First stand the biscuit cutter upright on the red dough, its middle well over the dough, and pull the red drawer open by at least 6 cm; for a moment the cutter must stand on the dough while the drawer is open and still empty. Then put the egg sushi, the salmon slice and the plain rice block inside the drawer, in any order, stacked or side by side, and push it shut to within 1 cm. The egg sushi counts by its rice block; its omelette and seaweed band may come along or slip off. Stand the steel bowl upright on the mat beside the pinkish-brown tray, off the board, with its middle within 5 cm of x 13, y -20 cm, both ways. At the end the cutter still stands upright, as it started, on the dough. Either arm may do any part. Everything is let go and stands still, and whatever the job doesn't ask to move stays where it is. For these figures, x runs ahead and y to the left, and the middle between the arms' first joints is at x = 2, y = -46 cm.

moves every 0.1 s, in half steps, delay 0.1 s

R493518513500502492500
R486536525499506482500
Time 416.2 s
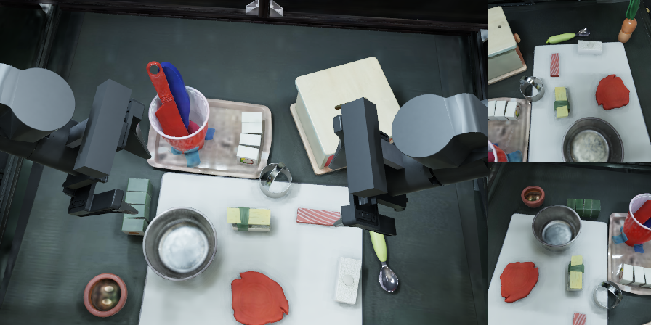C570 R530645293428569499497498600074 L468644296572569488484499401075

R477558540499508470500
R474582548499510459500
R489584540500506458500
R494584540499506456500
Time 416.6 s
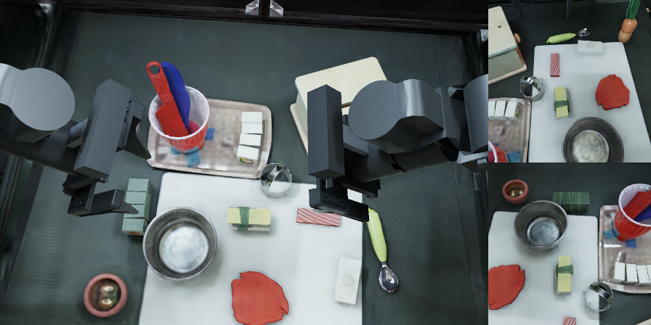C570 R524650299435576503503499600074 L468644296572569488484499401074

R497576537497504458500
R497564534496504465500
R501562530496504465500
R508558523494502466500
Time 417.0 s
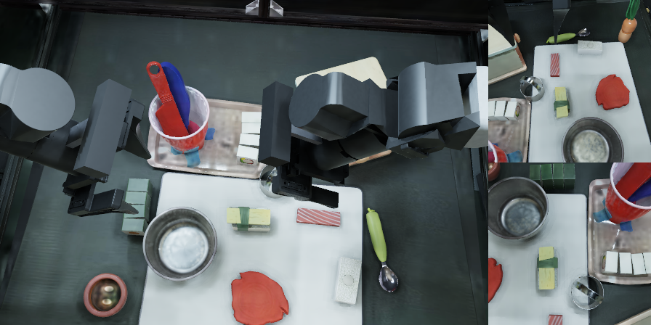C570 R521659306448585505508499600074 L468644296572569488484499401074

R506552520496502470500
R507550518496502473500
R511546514496502473500
R511540511496500476500
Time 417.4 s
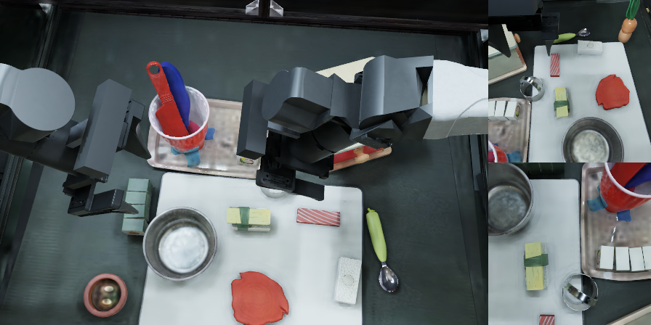C570 R519665309456590505510499599074 L468644296572569488484499401074

R511536509496500479500
R513534507497500480500
R511534509497500480500
R510536510497500480500
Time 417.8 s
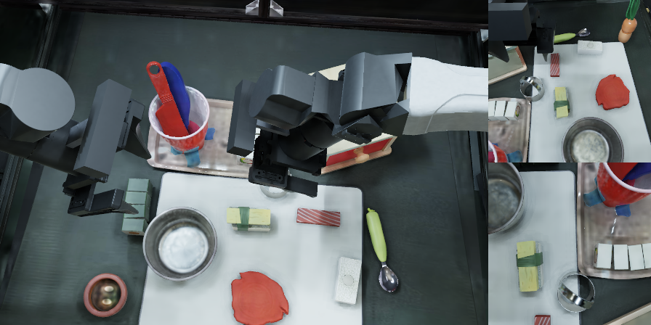C570 R518667311461592505511499599074 L468644296572569488484499401074

R511534509496500482500
R514530506497500483500
R516524501497500486500
R516520499497500489500
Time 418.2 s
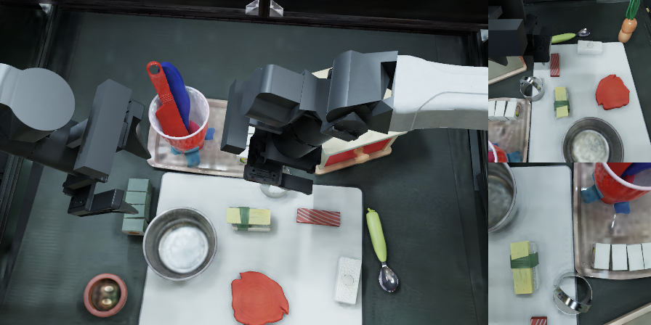C570 R518669312464593505512499599074 L468644296572569488484499401074

R514520500497498489500
R514520500497498489500
R513520499497498489500
R510516499499500493500
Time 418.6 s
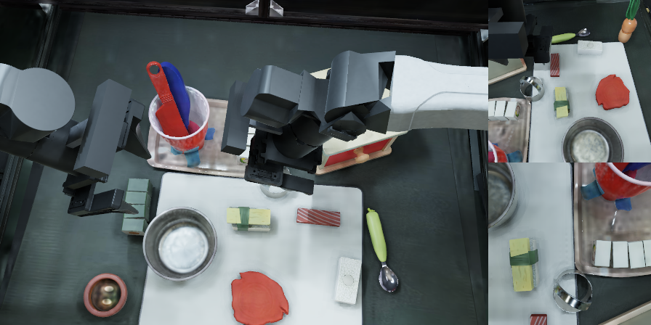C570 R519670312466594504512500599074 L468644296572569488484499401074

R506508500
hold
hold
R497520503500496500493
R494540506500492500493
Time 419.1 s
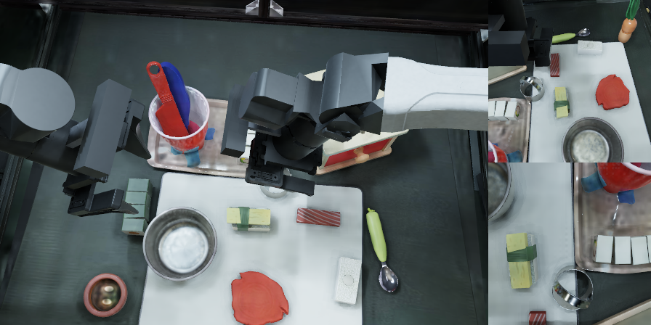C570 R520671312469595504511500599072 L468644296572569488484499401074

R486564506500492500500
R477576506
R473562504
R470552504
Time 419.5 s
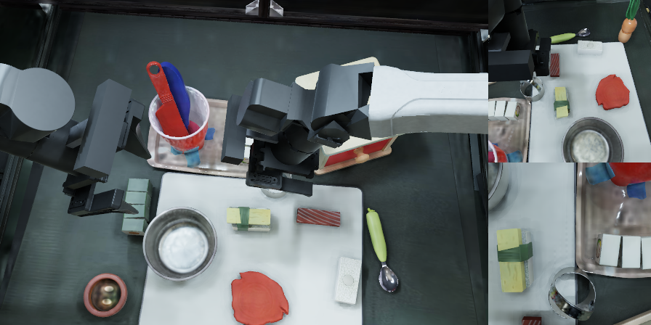C570 R520680313471596502508500600067 L468644296572569488484499401074

R470540504501498507500
R472538503501500507500
R479538501
R483536500
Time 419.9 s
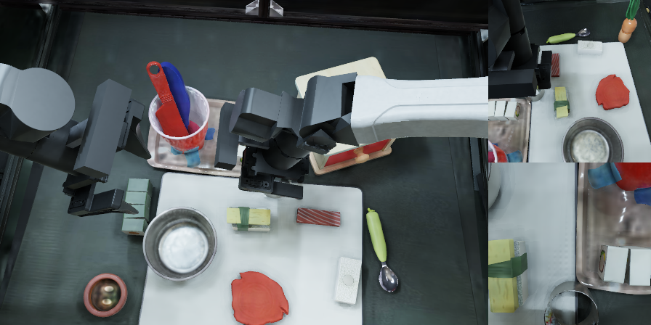C570 R517685313470595502508500600067 L468644296572569488484499401074

R486532500
R486526500
R487526499
R487528499
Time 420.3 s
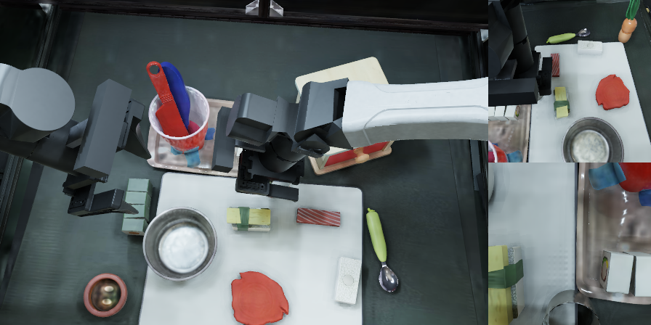C570 R515688314469595502508500600067 L468644296572569488484499401074

R490530499
R492524497
R494518497
R494514497
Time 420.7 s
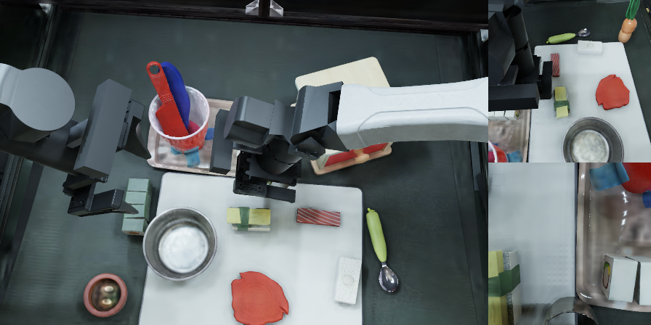C570 R514691314469595502508500600067 L468644296572569488484499401074

R494512497
R496512496
R497512497
R499512499
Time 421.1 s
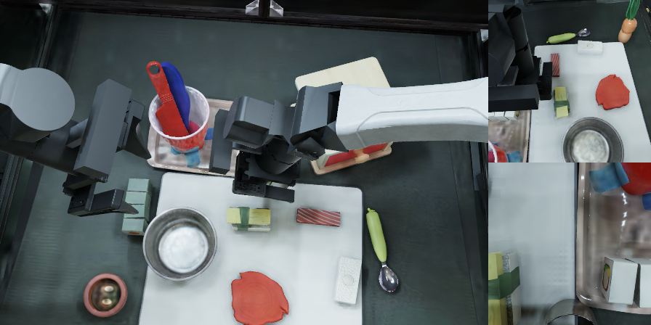C570 R514691314469595502508500600067 L468644296572569488484499401074

R499508499
hold
hold
hold
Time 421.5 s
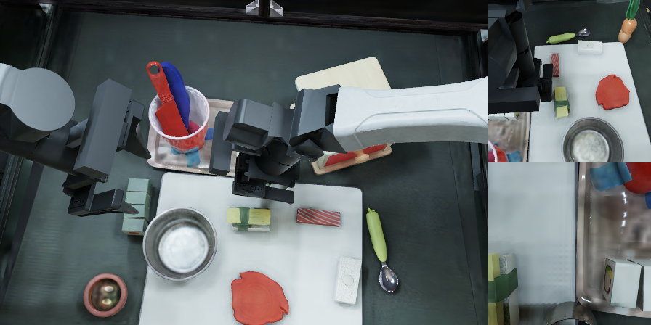C570 R514692314469595502508500600067 L468644296572569488484499401074

hold
hold
R500498500500500500460
R500498500500500500460
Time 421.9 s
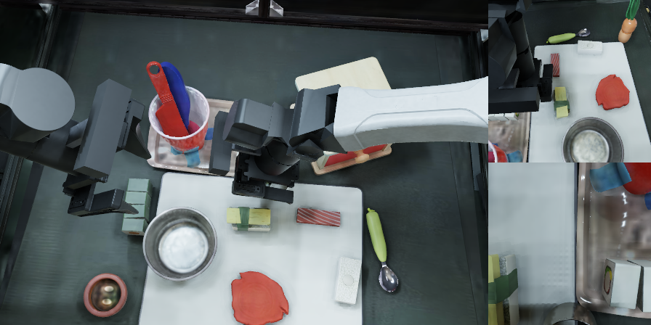C570 R514692314469595502508500600061 L468644296572569488484499401074

R500498500500500500460
R500498500500500500460
R500500500500500500460
R501500499500500500460
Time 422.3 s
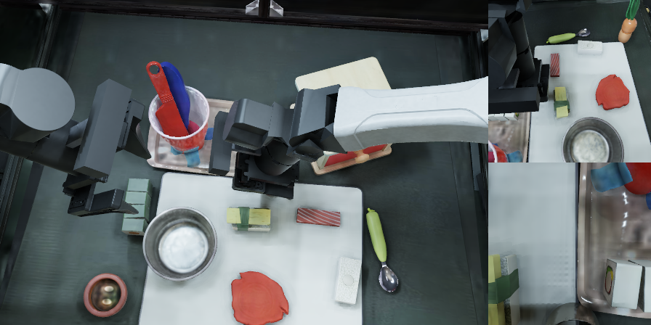C570 R514692314468595502508501600052 L468644296572569488484499401074

R500498500
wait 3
R501472499
R501444496500498500490
R499404482500490500490
R493370467501484501490
R492386441501470504490
